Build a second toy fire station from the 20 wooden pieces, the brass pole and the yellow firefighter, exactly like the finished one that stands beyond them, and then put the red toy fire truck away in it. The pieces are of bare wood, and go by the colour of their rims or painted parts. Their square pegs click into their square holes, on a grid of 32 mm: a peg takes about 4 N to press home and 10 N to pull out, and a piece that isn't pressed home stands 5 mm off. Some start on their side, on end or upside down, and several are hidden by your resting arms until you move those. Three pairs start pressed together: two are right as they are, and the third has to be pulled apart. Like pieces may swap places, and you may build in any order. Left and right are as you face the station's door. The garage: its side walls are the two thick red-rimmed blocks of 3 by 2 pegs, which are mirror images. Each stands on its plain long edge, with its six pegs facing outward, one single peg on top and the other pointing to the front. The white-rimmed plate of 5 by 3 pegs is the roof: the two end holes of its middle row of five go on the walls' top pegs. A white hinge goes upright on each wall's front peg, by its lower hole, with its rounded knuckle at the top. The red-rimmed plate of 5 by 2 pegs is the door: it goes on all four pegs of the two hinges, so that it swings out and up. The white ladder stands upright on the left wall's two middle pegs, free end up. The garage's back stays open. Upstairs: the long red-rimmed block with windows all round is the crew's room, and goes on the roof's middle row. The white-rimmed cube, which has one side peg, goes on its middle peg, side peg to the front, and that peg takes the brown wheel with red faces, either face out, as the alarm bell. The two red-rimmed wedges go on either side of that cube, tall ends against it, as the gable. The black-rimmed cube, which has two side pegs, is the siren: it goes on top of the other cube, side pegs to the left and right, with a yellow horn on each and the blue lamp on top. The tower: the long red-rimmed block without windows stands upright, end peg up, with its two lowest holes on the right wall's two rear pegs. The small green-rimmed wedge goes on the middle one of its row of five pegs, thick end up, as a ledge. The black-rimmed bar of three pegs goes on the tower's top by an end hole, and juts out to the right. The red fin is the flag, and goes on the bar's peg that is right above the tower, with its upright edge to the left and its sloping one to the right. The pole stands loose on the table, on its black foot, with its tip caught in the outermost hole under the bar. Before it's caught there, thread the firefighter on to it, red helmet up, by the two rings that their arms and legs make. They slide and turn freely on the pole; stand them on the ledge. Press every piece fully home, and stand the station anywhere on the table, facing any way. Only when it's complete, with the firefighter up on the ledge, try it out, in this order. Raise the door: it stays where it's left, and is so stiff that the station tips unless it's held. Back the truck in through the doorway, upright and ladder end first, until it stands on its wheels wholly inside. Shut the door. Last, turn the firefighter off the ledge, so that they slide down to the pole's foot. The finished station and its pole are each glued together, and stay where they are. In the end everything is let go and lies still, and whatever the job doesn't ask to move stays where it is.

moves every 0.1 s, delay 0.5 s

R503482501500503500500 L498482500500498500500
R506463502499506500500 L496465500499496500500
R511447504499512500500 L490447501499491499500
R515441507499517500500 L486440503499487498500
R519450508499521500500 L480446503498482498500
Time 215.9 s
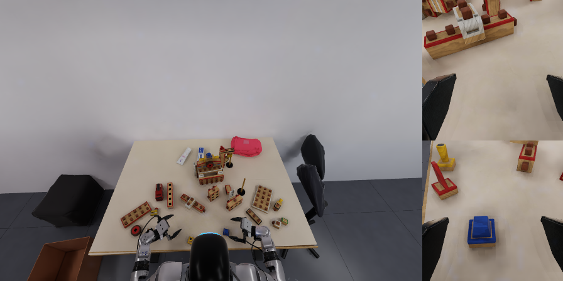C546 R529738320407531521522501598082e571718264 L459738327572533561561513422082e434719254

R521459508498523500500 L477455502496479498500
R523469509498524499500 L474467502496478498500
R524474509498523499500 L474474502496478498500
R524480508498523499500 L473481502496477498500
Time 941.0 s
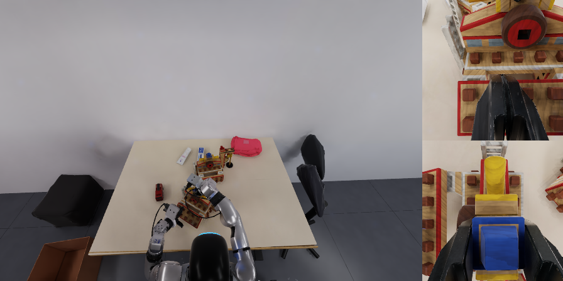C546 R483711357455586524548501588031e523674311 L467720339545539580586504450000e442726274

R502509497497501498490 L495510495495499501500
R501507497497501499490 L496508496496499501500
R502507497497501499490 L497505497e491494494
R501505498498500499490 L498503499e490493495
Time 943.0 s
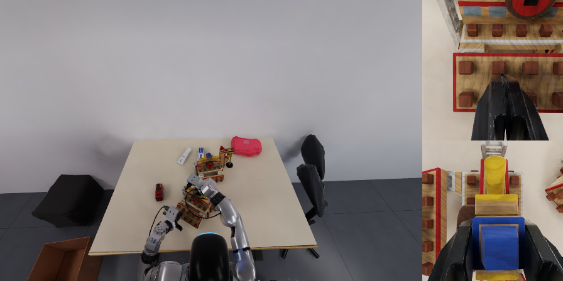C546 R483711357455586524548501588031e523674311 L465726336543550575587500451000e436722270

R502501501 L500500500500500500524
R502501500 L500500500500500500524
R502501500 L500500500500500500517
R502501500
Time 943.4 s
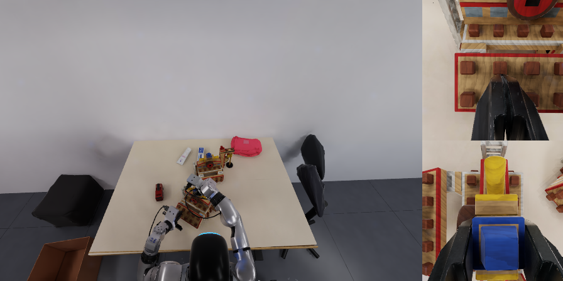C546 R483711357455586524548501588031e523674311 L465726336542550576587500451000e436722270

R502501501
R502501501
R502501500
R502501500 L499498497
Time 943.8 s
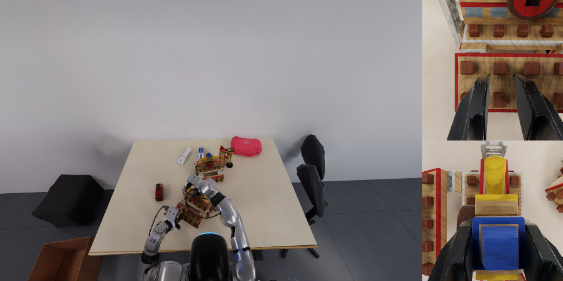C546 R483711357455586524548501588031e523674311 L465726336542550576587500451022e436722270

R502501500 L497496494
R502501501 L495494490
R502501501 L494492488
R502501501 L493490486e488488487
R502501500 L493490485e486486484
R502501500 L497491490
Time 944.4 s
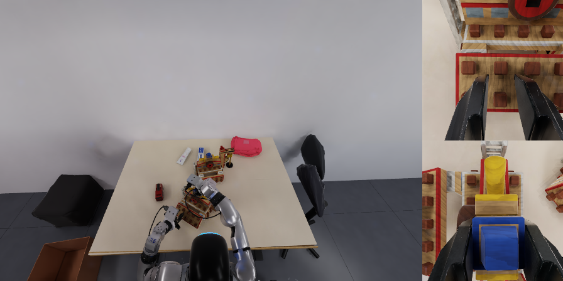C546 R483711357455586524548501588031e523674311 L465726336542550576587500451023e436722270

R502501500 L500494497
R502501501 L500497500
R502501501
R502501501
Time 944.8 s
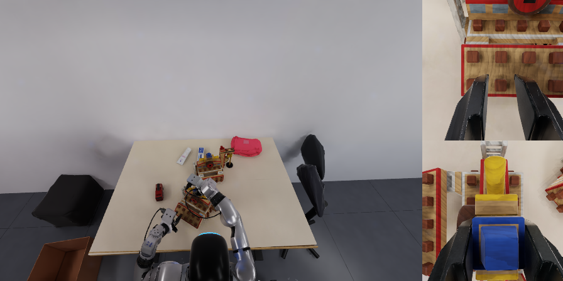C546 R483711357455586524548501588031e523674311 L462724331541551575587501451023e434720266

R502501500
R502501500
R502501500
R502501501
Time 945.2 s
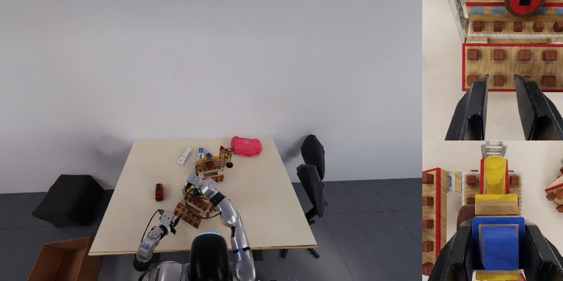C546 R483711357455586524548501588031e523674311 L461722330542550576587500451023e432718264

R502501501
R502501501
R502501500
R502501500
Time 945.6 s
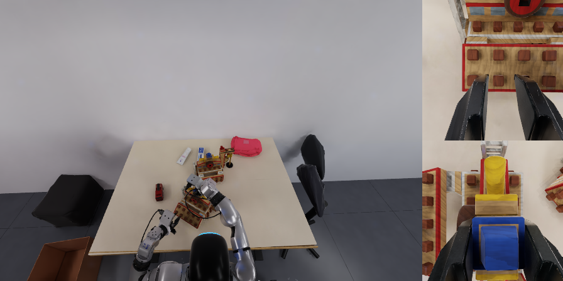C546 R483711357455586524548500588031e523674311 L461722330542550576587500451023e432718264

L498504496499500501500
R502501501 L497506494498500501500
R502501501 L496506494
R502501500 L496502497500500501500e493490489
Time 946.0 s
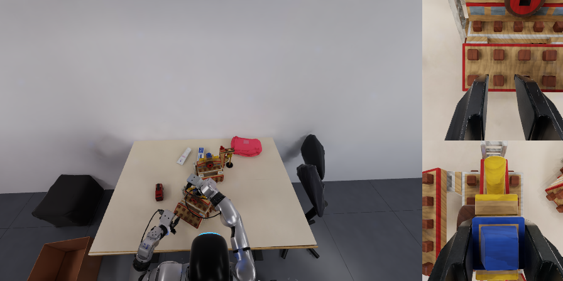C546 R483711357455586524548501588031e523674311 L461722330542550576587500451023e432718264

L497503498500500502500e493489490
R502501501 L499504499
R502501501 L501507498499500499500
L499508499498500500500
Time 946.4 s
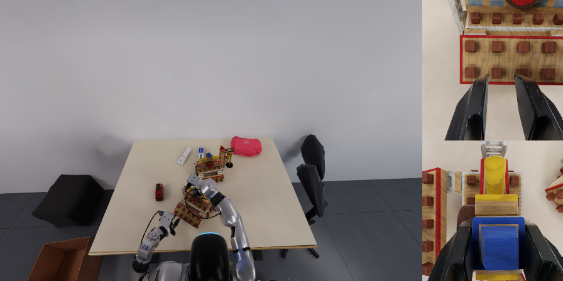C546 R483711357455586524548501588031e523674311 L461724328542552574587499451023e432717262

L499505500
L499503500
R502501500
hold
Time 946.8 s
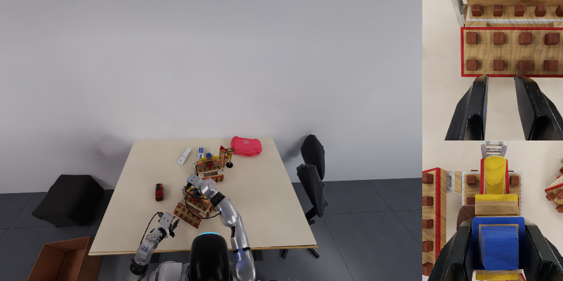C546 R483711357455586524548500588031e523674311 L460725327541553574587500451023e430715258

hold
R502501501
R502501501
hold
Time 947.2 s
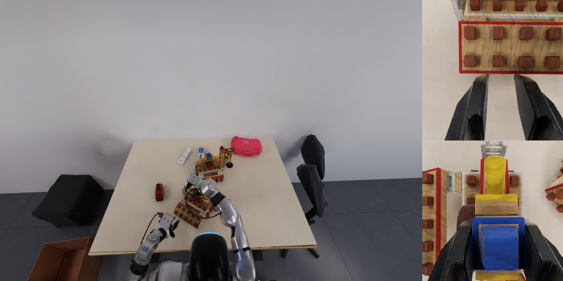C546 R483711357455586524548501588031e523674311 L460727326542554573587500451023e430715258

hold
hold
L503504506
L506508510
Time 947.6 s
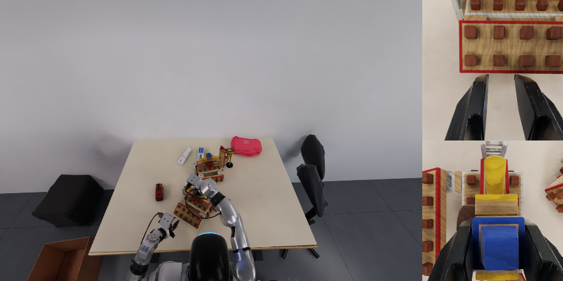C546 R483711357455586524548500588031e523674311 L460727326541554573587500451023e430715258

L505507510
L504508508
L504506508
L505506509
L504504506
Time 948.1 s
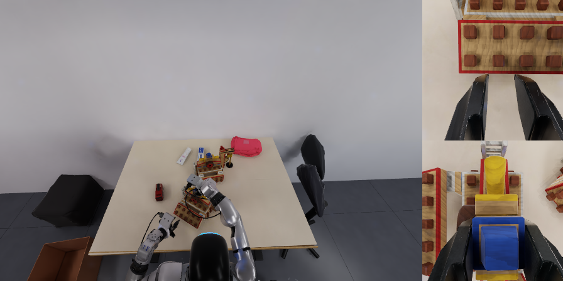C546 R483711357455586524548501588031e523674311 L460728327542554573587500450023e430715258

L503503506
L503503506e498498504
L503503506e498498504
L504503505
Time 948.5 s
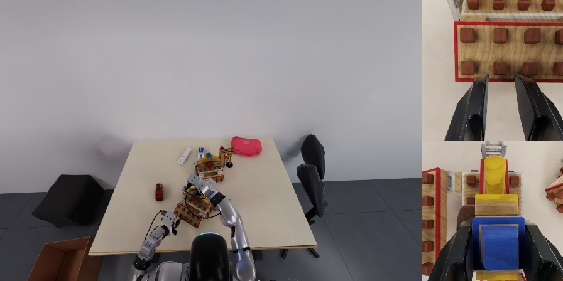C546 R483711357455586524548501588031e523674311 L461730330542555573587500450023e431716261

L505502504
L504500504
L502499502
L501498501
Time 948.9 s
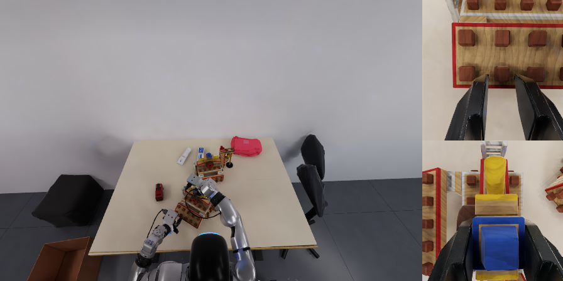C546 R483711357455586524548501588031e523674311 L462732332541555573587500451023e431717263

L501498501
L501498501
L501498501
L501498501
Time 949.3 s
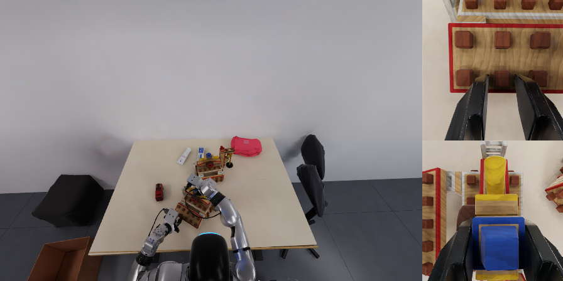C546 R483711357455586524548501588031e523674311 L463733333541555572587500451023e431716264

L501498501
hold
L501499500500500500477
L501499500500500500477
L500499500501500500487
L500499500501500500487
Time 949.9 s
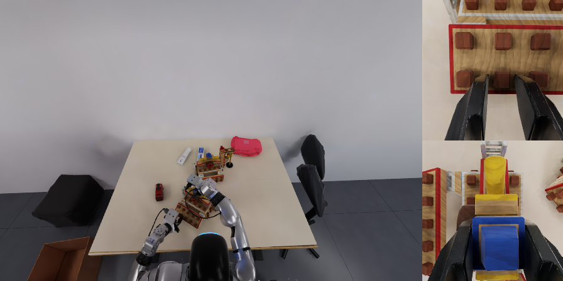C546 R483711357455586524548501588031e523674311 L463733334541555573587500451023e431717264

L500499500501500500487
R500505498498501499490 L503487506503500499490
R501510496496501499490 L505475511506500498490
R500514493494501499490 L507465516509500497490
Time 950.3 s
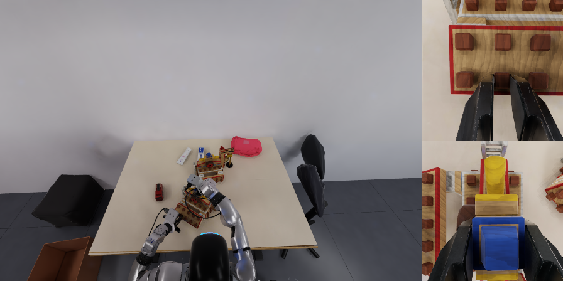C546 R483711357455586524548501588031e523674311 L463733334541555573587500451014e431717264

R500519490492500498490 L509456521513500495490
R499519489492499499490 L509458521512500496490
R499518489493499499490 L507469516507499497490
R498517488493499499490 L503493504497500500500
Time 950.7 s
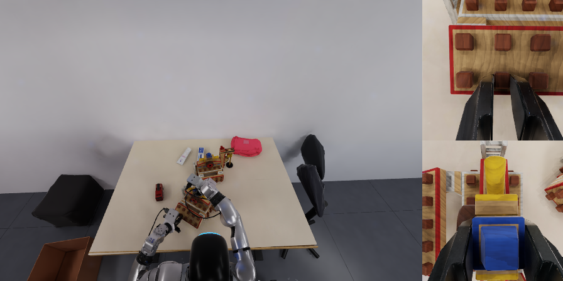C546 R483711357455586524548501587031e523674311 L463732334541556572587500451014e431717266

R497517488492499500490 L502499502495500501500e494489508
R497517488492499500490 L500500501497500501500e493489503
R497517488492499500490
R498514490493499500490 L501508495496500500500
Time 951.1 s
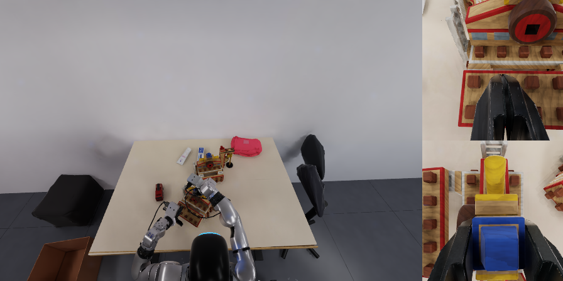C546 R483711357456586524549500587031e522674311 L466720340542546578587503451000e432716273

R498511491494499500490 L498515491493500502500
R498510493495499500490 L497518488491501502500
R498509493496499500490 L497515490493501502500e492491491
R498508494496499500490 L498512492494501502500e492490492
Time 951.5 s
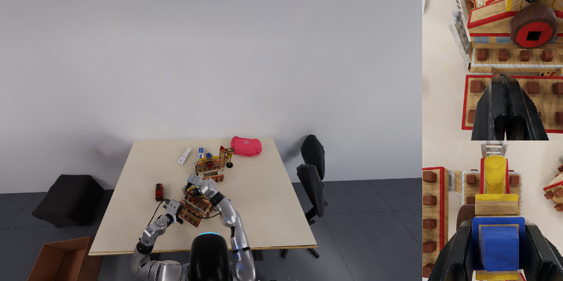C546 R483711357456586525549500587031e523674311 L466718341541549577587503452000e430713277

R497507494496499501490 L500509494495501501500
R498506494496499501490 L500507495496500500500
R498506494496499500490 L499506496
R498504496497499501490 L499503498
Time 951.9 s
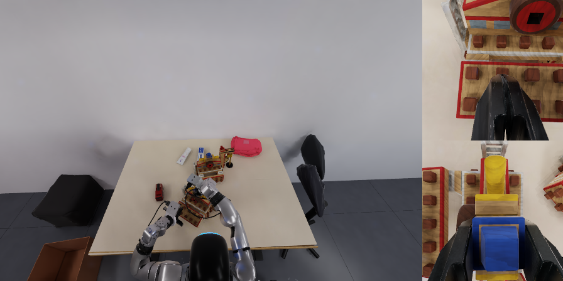C546 R483711357456586525549500587031e523674311 L465723339539555573588502452000e430713276

R498501498499500501490 Le496494497
R498499498 Le496493497
R498499498500499501490
R499499499
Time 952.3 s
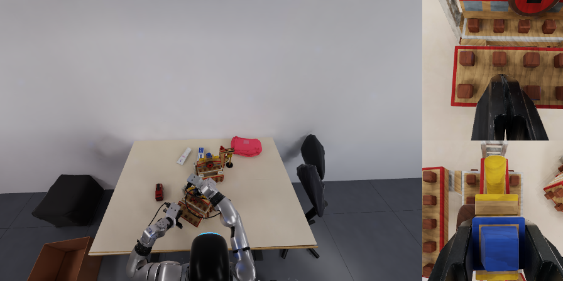C546 R483711357456586525549500587031e523674311 L465726337539559570587501451000e428711274

R498499498
R498500499
R498499499
R499499499
